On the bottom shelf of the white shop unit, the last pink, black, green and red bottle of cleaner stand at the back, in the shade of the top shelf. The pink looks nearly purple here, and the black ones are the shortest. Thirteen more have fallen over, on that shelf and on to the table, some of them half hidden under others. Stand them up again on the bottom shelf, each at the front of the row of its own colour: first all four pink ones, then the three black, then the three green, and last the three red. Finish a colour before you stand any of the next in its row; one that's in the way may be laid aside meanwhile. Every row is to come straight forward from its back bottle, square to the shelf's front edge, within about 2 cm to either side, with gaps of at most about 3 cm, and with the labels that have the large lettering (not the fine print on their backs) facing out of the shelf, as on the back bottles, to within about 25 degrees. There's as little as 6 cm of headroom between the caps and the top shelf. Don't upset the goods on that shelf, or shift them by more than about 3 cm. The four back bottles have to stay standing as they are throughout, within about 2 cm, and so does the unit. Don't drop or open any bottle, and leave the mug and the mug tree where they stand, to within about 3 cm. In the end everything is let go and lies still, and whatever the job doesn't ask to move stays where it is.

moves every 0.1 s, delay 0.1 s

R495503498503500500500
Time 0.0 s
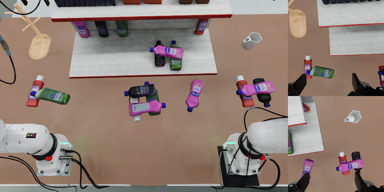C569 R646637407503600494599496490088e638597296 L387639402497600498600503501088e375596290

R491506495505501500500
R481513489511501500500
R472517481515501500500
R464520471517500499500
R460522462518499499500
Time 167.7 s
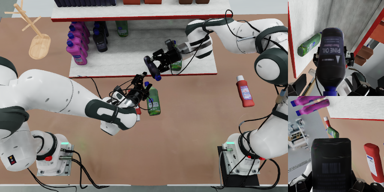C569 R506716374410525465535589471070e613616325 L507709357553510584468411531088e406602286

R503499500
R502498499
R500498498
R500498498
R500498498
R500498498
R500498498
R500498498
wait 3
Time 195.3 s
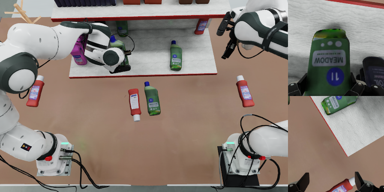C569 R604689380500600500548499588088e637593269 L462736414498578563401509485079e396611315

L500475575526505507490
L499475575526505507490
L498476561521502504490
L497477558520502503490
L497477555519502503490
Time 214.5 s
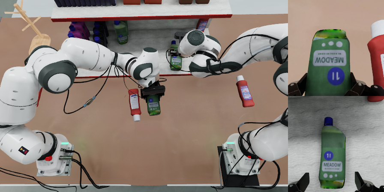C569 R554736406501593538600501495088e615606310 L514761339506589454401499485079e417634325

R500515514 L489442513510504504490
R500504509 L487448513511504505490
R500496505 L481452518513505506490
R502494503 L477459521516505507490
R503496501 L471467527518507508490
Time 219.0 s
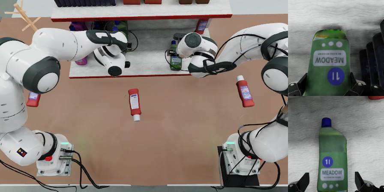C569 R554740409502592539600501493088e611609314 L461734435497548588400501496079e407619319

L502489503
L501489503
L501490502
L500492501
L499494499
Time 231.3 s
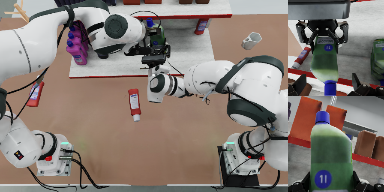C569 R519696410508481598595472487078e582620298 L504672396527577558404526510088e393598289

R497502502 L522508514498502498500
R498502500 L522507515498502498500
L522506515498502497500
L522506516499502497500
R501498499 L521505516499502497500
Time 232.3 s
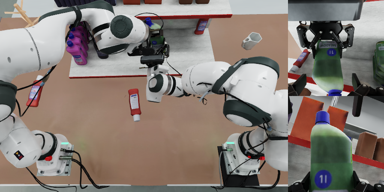C569 R518696411508479597595471486078e580621299 L507677398527578557404526510088e396600293

L515499512499501497500
L514499511
L512499509
L508498506
L504497502
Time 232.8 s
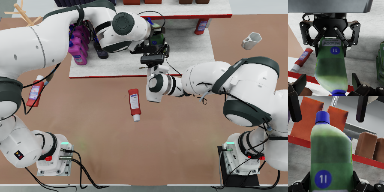C569 R518696411508479597595471486078e580621299 L510677402529578556405528509088e398602295

L501497498
L499497496
L497498496
L496499497
L495499498
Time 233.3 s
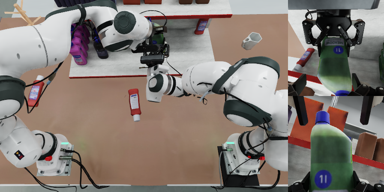C569 R518695411508479597595471486078e580621298 L512677402530577556405529510088e399602297

R502501499 L495499498
R502502499 L496499497
R502502499 L496499497
R501501499 L496499497
R501501499 L496500497
L496501497
L497501497
L498501498
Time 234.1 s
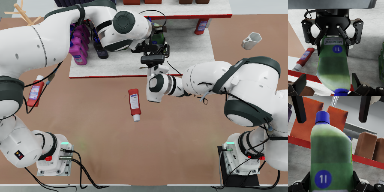C569 R518696411508479598595471486078e581621298 L511676402530577556405529510088e399602296

hold
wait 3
L503504503
L505507506
L510513511
L515519516
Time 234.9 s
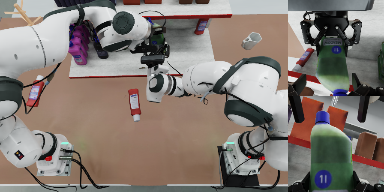C569 R518696411508480598595471486078e581621298 L511677401529577556405529510088e399602296

L518524521
L520525525
L521523528
L520520528503500498500
L519517527503500498500
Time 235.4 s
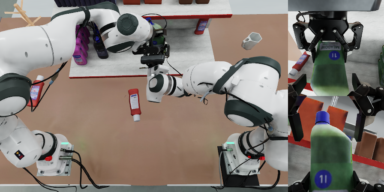C569 R518696411508480598595471486078e581621298 L513684404528579554404527509088e402605300

L518514525503499497500
L516510521503499497500
L516508520503499497500
L515507519503499498500
L512507518503499498500
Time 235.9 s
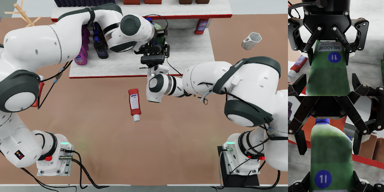C569 R518696411508480598595471486078e581621298 L514688407528579554404528510088e404607303

L509508518503499498500
L506508517503499497500
L507506516503499497500
L507505514503499497500
L507505513503499498500
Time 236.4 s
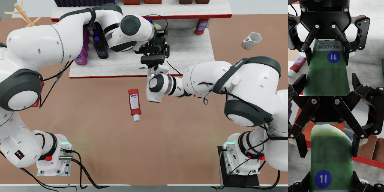C569 R518696411508480598595471486078e581621298 L515689409529579555404528510088e405608304

L507505513503499498500
L507506513503499498500
L507506513502499498500
L507506512
L506505511
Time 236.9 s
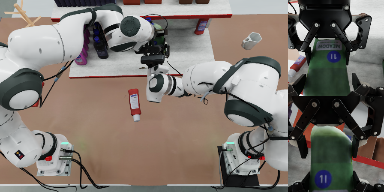C569 R518696411508480598595471486078e581621298 L515690410529578555405528510088e406608305

L506504511502499499460
L506503509502499499460
L504503507501499499460
R499498500 L501503505500499500460
R497498498 L499503504500499500460
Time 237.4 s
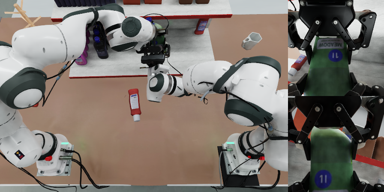C569 R519697412509481598595471486078e581621299 L517690412530577557405529511081e407610306

R496497497 L498502503500499500460
R496497497 L498502502
R496497497 L498502502
R496497497 L498502502
R496497497 L498502502
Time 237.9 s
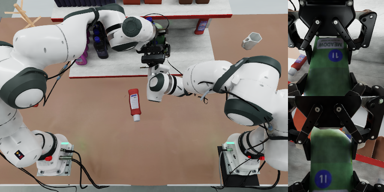C569 R519697412509481598595471486078e581621299 L517690412530577557405529510081e407610306

R496497497 L498502502
R496497497 L498502501
R496497497 L498502501
R497497497 L499502501
R497497497 L499502501
R497497498 L499502501
R497497498 L499502501
R497497498 L499502501
R498498498 L499502500
R498498499 L500502500
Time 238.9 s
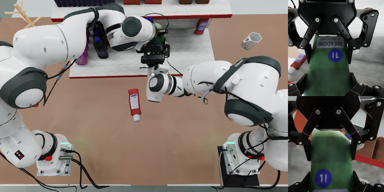C569 R519696411508480598595471486078e581621299 L516690412530577557405530510081e407610306

R498498499 L500502500
R498498499 L500502500
R499499499 L500502500
L500502499
L500503499
L500503499
L500503499
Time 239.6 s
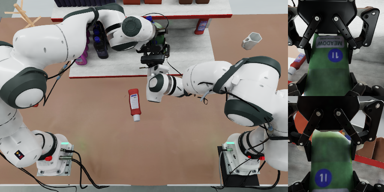C569 R518696411508480598595471486078e581621298 L516690413530576557405530510081e407610306

R499500500500500500514 L500502499
R500500500500500500511 L500502499
R500500501500500500511 L500502498
R501504501499500500505 L501501498
R506514503495499499500 L503492496
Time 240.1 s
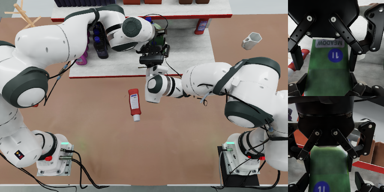C569 R516692409508476597595473485089e580621297 L515694413528577556405529509080e407611307

R512515503494500498500 L505483496
R513514499494499498500 L505479496
R511511493493498498500 L503483495
R510512484494498499500 L499489494
R508514475494498499500 L496496494
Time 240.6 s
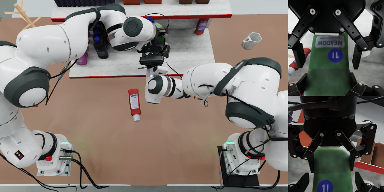C569 R517691408508476597595472485089e581620296 L517691414530576557405530510080e408611307

R505518465494499499500 L495501495
R503521458495500500500 L494505496
R509528460490504501500 L489508497499501504490
R514535465484507502500 L485509498500501507490
R525541477478509503500 L476512500501503512490
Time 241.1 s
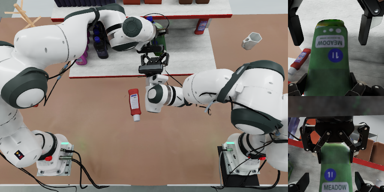C569 R515696394507481598595471487089e582617292 L516692412529577557405528511080e407610306

R532543487475511504500 L468513502503504516490
R539545495472511505500 L461515503504504519490
R542546500471511506500 L456517504504504520490
R544546502470510506500 L454518504504504519490
R545546502471509506500 L453518503505504518490
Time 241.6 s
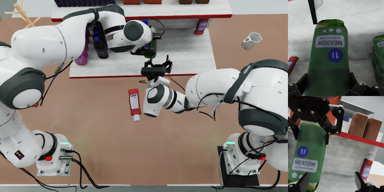C569 R525709391520508598595472483089e586614292 L504698413515579559401506516080e405609305

R545545500471508507500 L453518502505503516490
R545544497472508507500 L453518501505502514490
R545542495472507508500 L454517499505500512490
R545540494473507508500 L455517499506498509490
R546538494474506508500 L456517497506496506490
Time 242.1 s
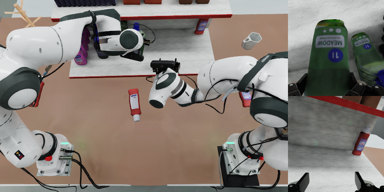C569 R537721393526535590595474483089e593609296 L489706414504577563403489519080e403607304

R546536494474506508500 L457517496506495503490
R547535493475505508500 L459518496505494500490
R547533493475505508500 L460518496505493497490
R547531492476505509500 L462519497505492493490
R547529492476504509500 L463521497505490491490
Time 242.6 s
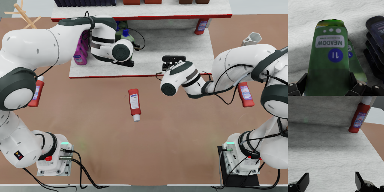C569 R553733393528562573596476485089e603606300 L472715414497572569402485511080e401605302

R547526491477504509500 L468522504505488488490
R547524490478504509500 L474522512504487485490
R546522490478503509500 L485517525503491488490
R545520489479503509500 L495514537502495493490
R545518489479502509500 L502511534501498497490
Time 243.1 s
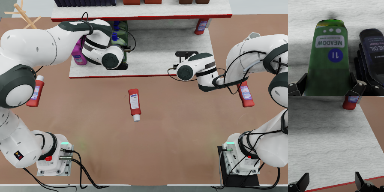C569 R568742393525579556597478487089e610604303 L461721416496569572400497498080e399605303

R546516489480502509500 L508508528
R546513489481502509500 L510506520
R546511489482502509500 L511505514
R545509489483502509500 L509503512
R544507488484501509500 L507502510
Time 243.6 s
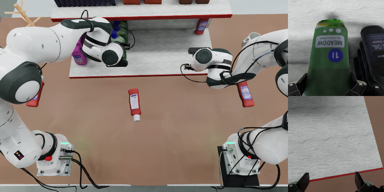C569 R586748391520592534598481491089e617603306 L461723421496569572400499496080e401608307

R543504487484501508500 L504503508
R543502487485501508500 L502502504
R543499488486501508500 L500501502
R545498487486501507500
R546496486486501506500 L499498498
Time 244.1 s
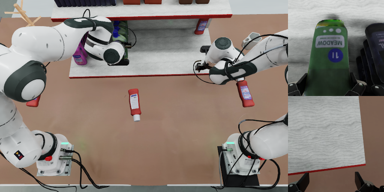C569 R604751388513599511599487497089e625602307 L462724424497569573400500496080e403609309

R546494486486501505500 L499498498
R545492486486501505500 L499498498
R544491488487501505500 L499498498
R542489490487501505500 L499498498
R541488491488501505500 L499498498
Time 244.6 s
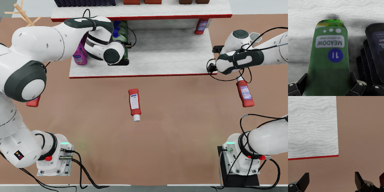C569 R622750382510599492600490502089e631600306 L462724424497569573400500496080e403609309

R541487491488501504500 L499498498
R542486491488500504500 L499498498
R542484490488501504500 L499498498
R541483489489501504500 L499498498
R540482489489501504500 L499498498
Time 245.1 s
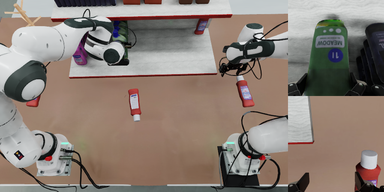C569 R636747377509597476600493506089e634600306 L462724424497569573400500496080e403609309

R540482487490501504500 L499498498
R539482486490501503500 L499499498
R539482485490500503500 L499499498
R529487491494501502500 L498500498
R528491490495500501500 L498501498
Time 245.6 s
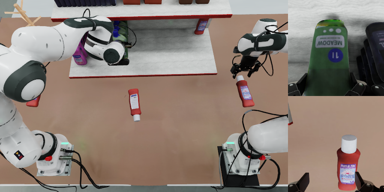C569 R649741370506592462600497509089e638600305 L462724424497568573400500497080e403609308

R526494489495500500500 L498501498
R526496487494499500500 L498501499
R522497491496500499500 L499500499
R518503495
R514507497
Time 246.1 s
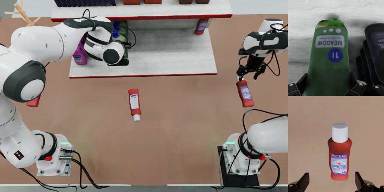C569 R656739365506589455599499511089e639600305 L462724423497569573400500497080e403609308

R511510497
R511513495
R511515495
R511516496
R511517498
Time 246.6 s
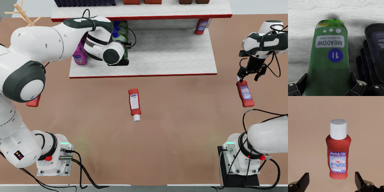C569 R656740362507588454599499511089e639600305 L462724423497569573400500497080e403609308

R511517499
R511515501
R511512503
R511510504
R510510504
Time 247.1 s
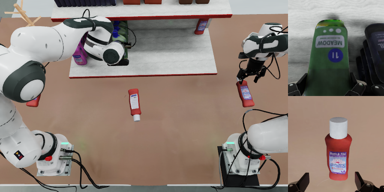C569 R657742361507588454599498511089e639600306 L462724423497569573400500497080e403609308

R509509503
R505507502
R501504501
R498500501
R497498502
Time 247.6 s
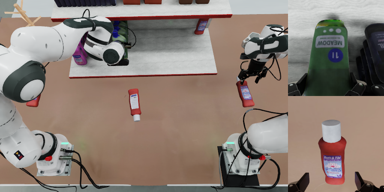C569 R660745361506589455599498510089e640601307 L462724423497569573400500497080e403609308

R498497502
R500497501
R501497501
R501497501
R501497501
R500498500
